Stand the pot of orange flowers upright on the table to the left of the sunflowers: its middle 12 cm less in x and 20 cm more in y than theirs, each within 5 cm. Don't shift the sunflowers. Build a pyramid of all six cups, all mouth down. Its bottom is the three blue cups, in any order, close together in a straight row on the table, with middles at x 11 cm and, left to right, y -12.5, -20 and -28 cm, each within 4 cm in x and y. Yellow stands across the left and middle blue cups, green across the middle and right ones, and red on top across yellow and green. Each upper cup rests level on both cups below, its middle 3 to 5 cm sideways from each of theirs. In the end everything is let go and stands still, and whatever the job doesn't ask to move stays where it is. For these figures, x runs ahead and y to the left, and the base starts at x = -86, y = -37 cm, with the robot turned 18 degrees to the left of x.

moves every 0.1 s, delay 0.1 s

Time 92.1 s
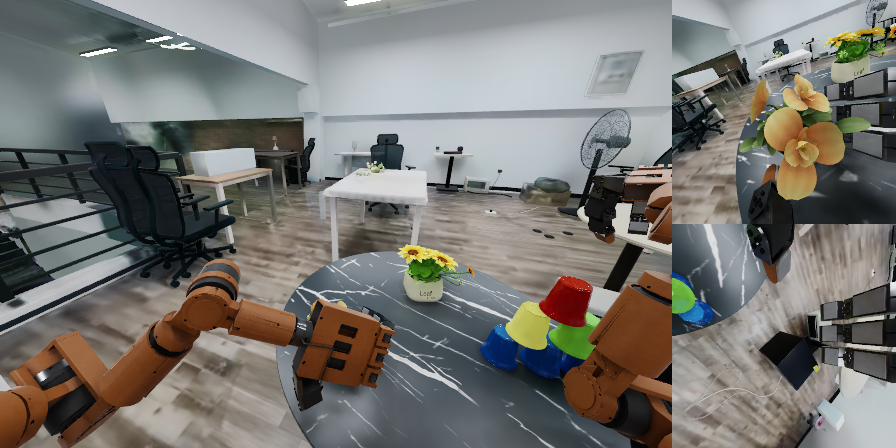C523 R665555368500600500403500525074e609601310 L494612347448539576578485561087e399605307 E500523

L496502507
L499505505500500499491
L502507505501500499491
L501506504
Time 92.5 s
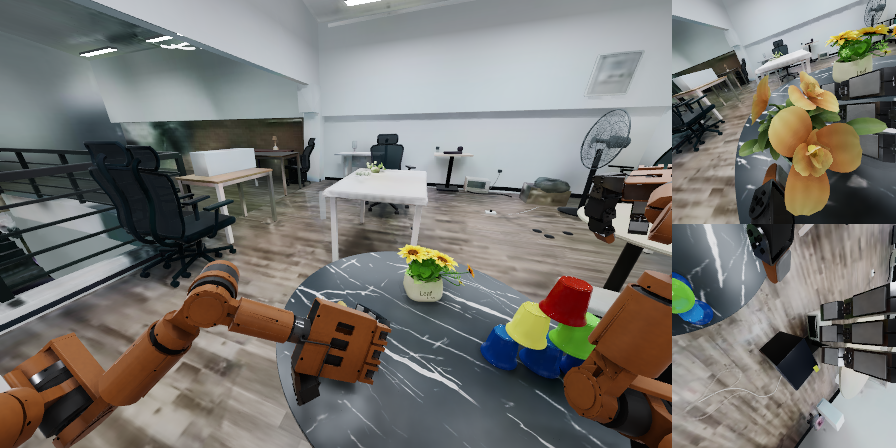C523 R665555368500600500403500525074e609601310 L493614350448539576578484561078e397606307 E500523

L502505503500500500489
L503506502499500500491
L502505501
L502503500500500500489e498497502
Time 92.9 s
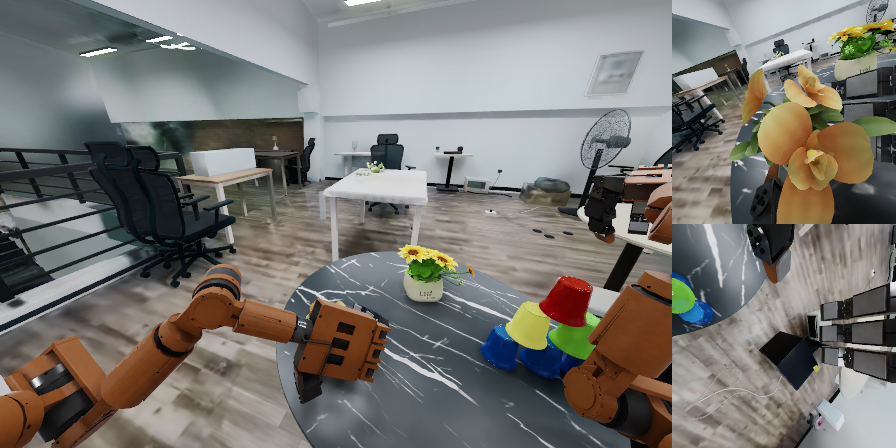C523 R665555368500600500403500525074e609601310 L494616351448540576577485561067e397607306 E500523

L502503501500500500491e497497502
L501501501500500500493
L500500500500500500490
hold
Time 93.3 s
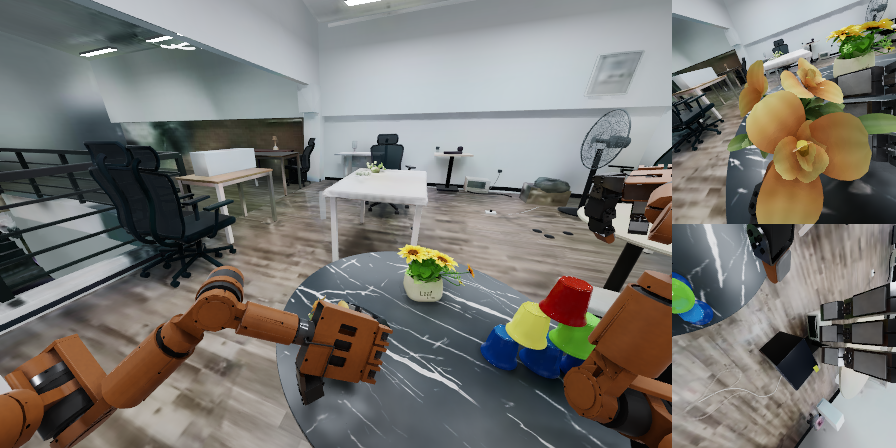C523 R665555368500600500403500525074e609601310 L495616351448540576578484561048e397606306 E500523

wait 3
L500499500
L500497500
L500492500
L500487500
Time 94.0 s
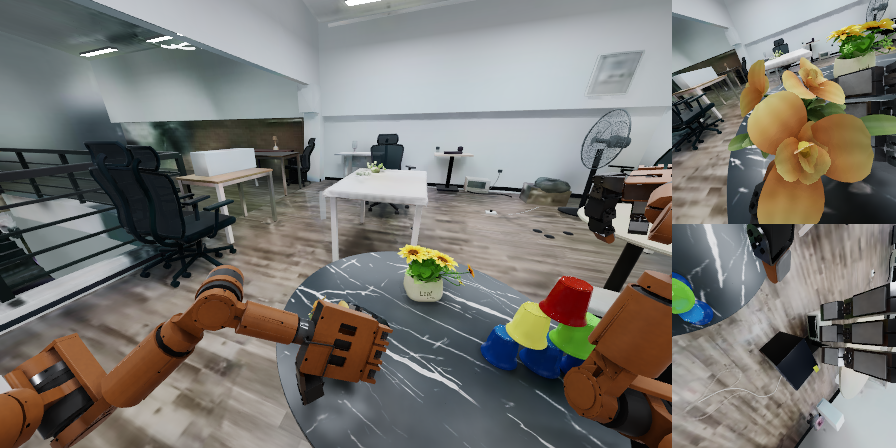C523 R665555368500600500403500525074e609601310 L494616351448540575578485561048e397605307 E500523

L500485500
L500488500
L500494500
hold
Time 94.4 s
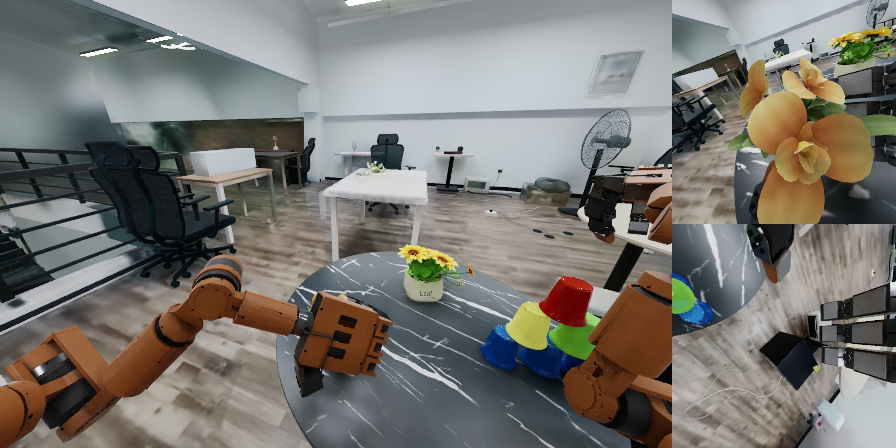C523 R665555368500600500403500525074e609601310 L494611351448540575577485561048e398603308 E500523

hold
hold
L501499503e502499501
L504497512501500501500e506497502
L507495523e512495503
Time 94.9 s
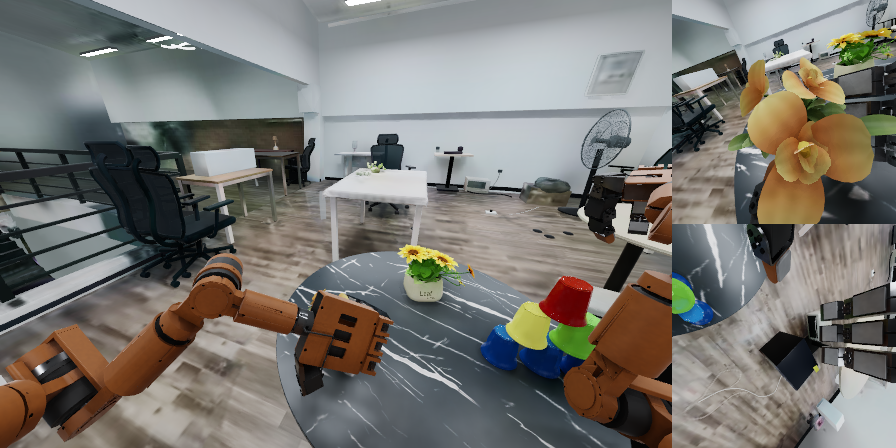C523 R665555368500600500403500525074e609601310 L495611353448539576578485561048e400602309 E500523

L510493531501501500500e517493504
L513493536501502500500e520491505
L516493539501502501500e524489505
L517495538500503501500e527487505
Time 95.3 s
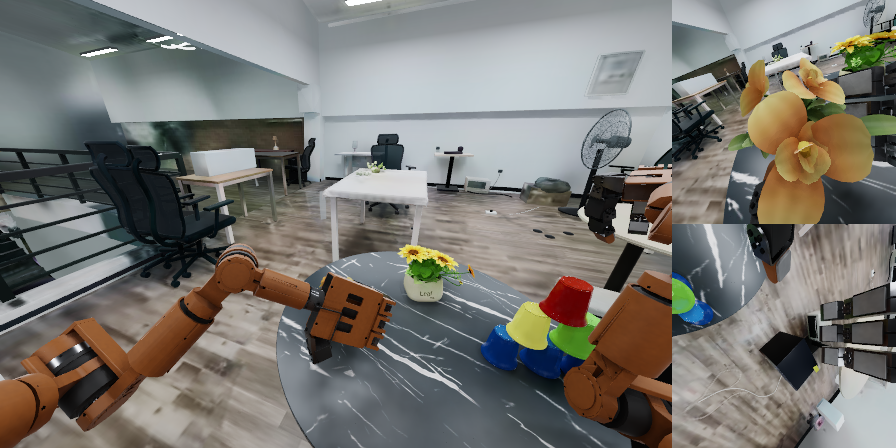C523 R665555368500600500403500525074e609601310 L500608369449536578579485559048e407599311 E500523

L518499536499503500500e526487504
L520502531499504499500e526487502
L521503526499505499500e526486501
L521506519498505500500e525486501
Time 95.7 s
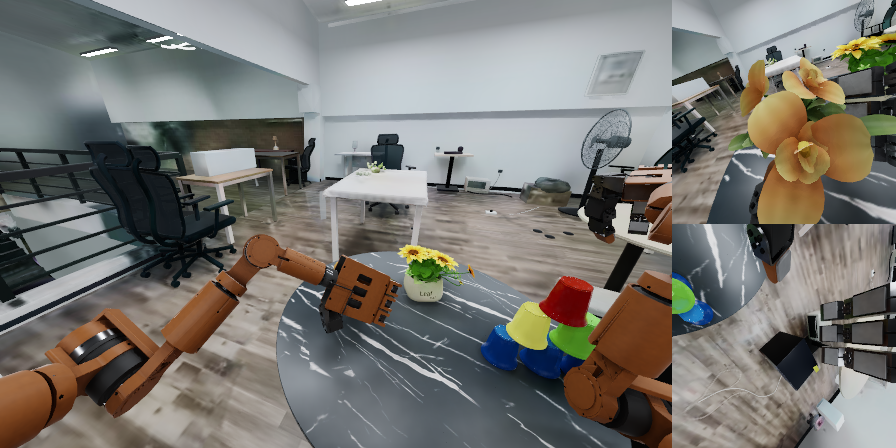C523 R665555368500600500403500525074e609601310 L508608383454537581583485554048e418593312 E500523

L519508514498505500500e522487500
L517507509498505499500e518489499
L513506504498504499500e512492499
L508503502e507495499
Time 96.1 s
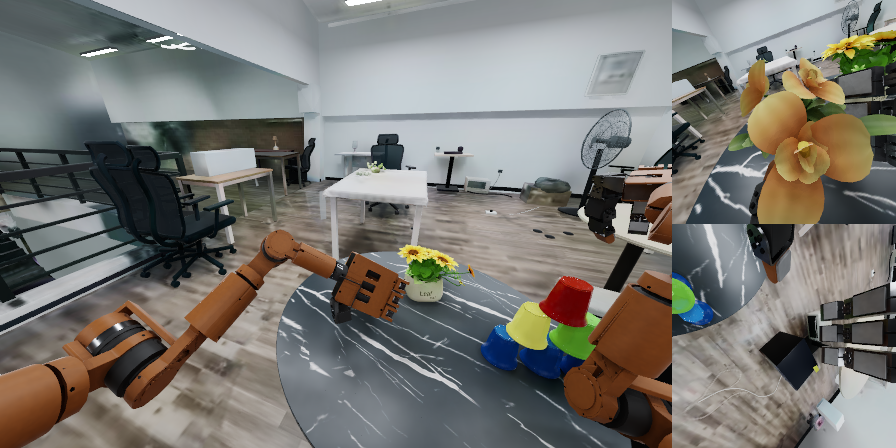C523 R665555368500600500403500525074e609601310 L515611388461539583587485548048e426589312 E500523

L503501501e503499500
hold
hold
hold
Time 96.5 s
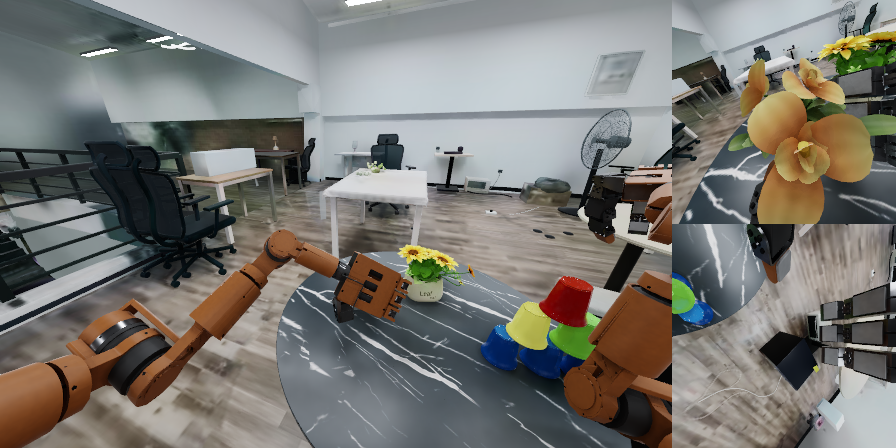C523 R665555368500600500403500525074e609601310 L516611388461540583587485548048e427588312 E500523

hold
L500506500
L500513500
L500514500
L500511500
L500509500
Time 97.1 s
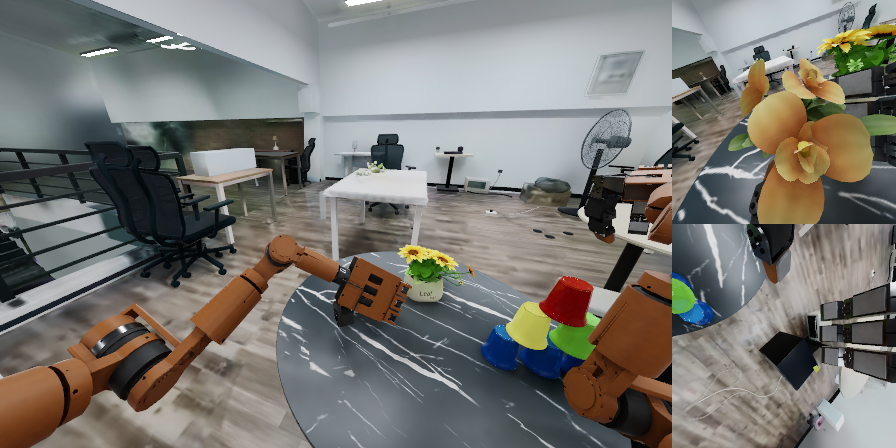C523 R665555368500600500403500525074e609601310 L517615388461540583587485547048e427590311 E500523

L500507499
L500505500
L500503500500500500513
L499502500500500500513
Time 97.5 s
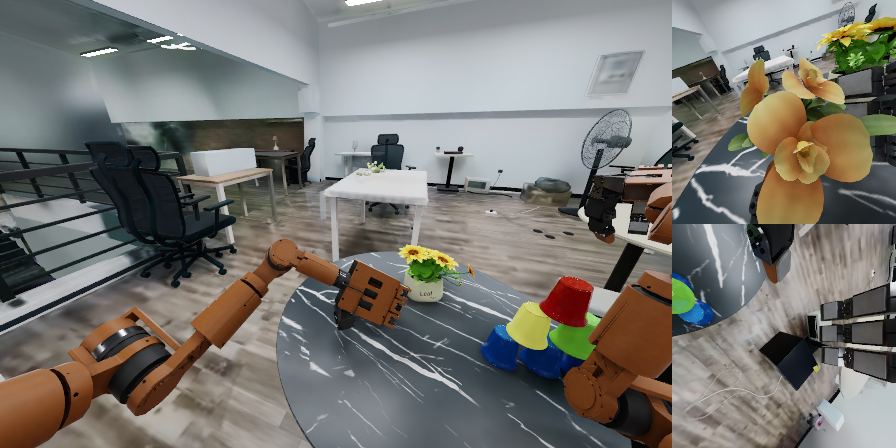C523 R665555368500600500403500525074e609601310 L517617388462539584587484547058e427591311 E500523

hold
hold
hold
hold
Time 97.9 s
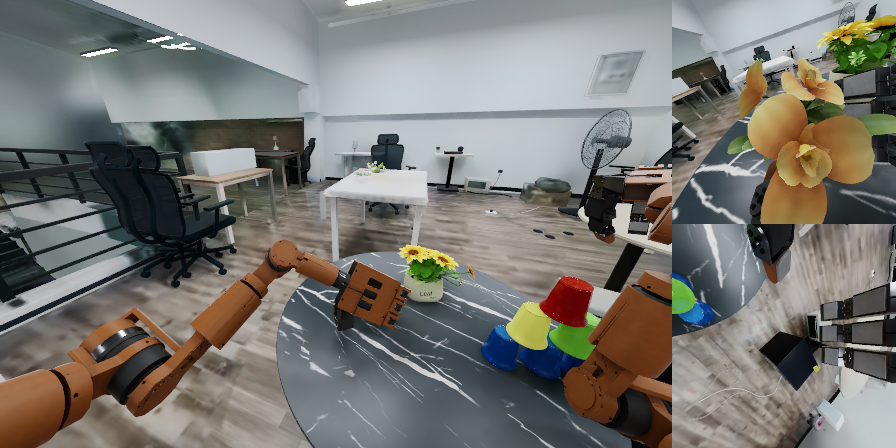C523 R665555368500600500403500525074e609601310 L517617388462539584587484547060e427591311 E500523

L499498499500500500510
L498496499500500500510
L497494499500500500512
L496492498500500500510
L496492498500500500511
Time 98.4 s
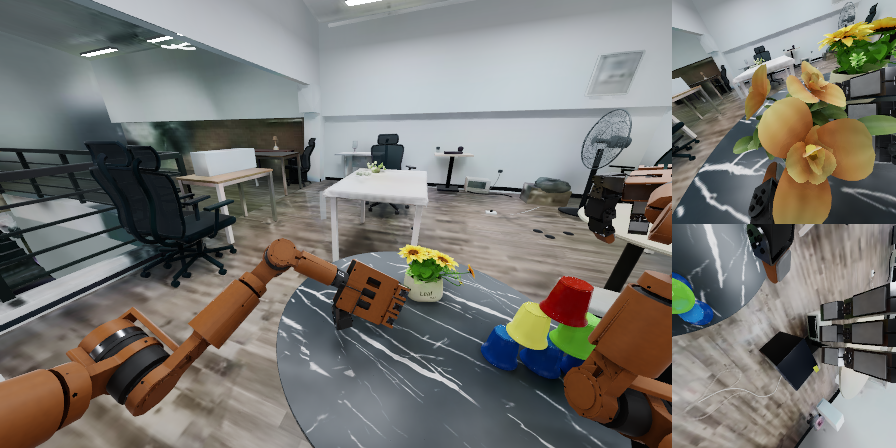C523 R665555368500600500403500525074e609601310 L515615387461540583587485548080e426591311 E500523

L496493499500500500508
L500495494
L503497489
L505496488
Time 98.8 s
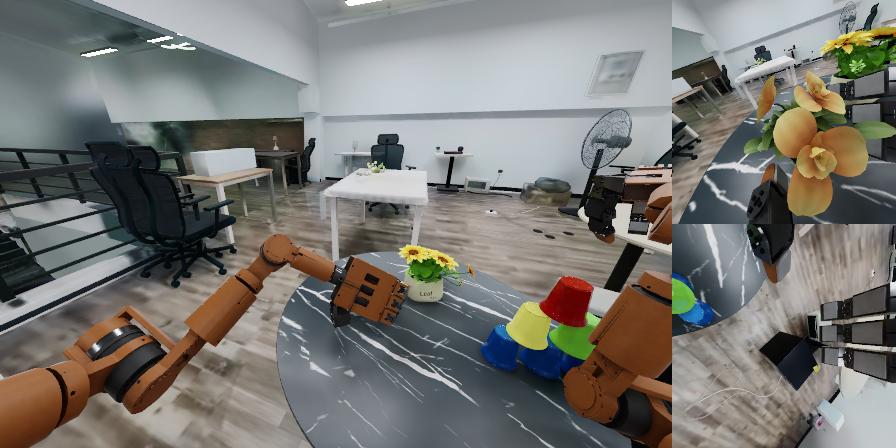C523 R665555368500600500403500525074e609601310 L515612385461540583587485548088e425592311 E500523

L505498487
L504498487
L503499492
L503499494
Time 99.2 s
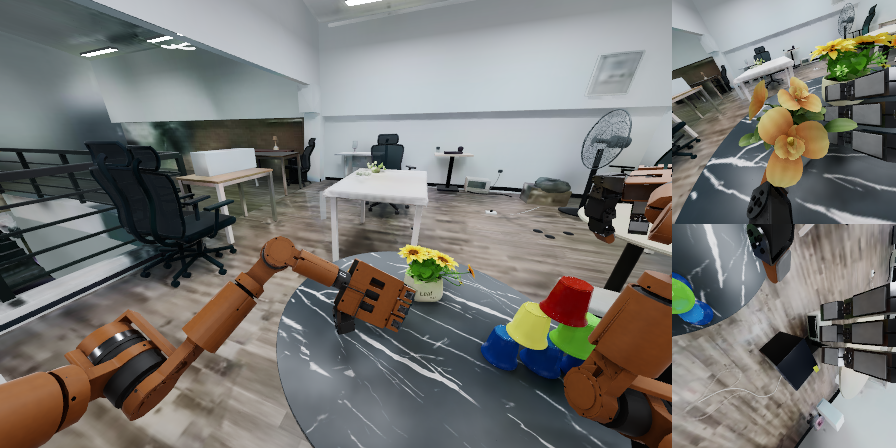C523 R665555368500600500403500525074e609601310 L517611380461540583587485547087e425594310 E500523

L503498491
L503498491
L503498492
L503499493
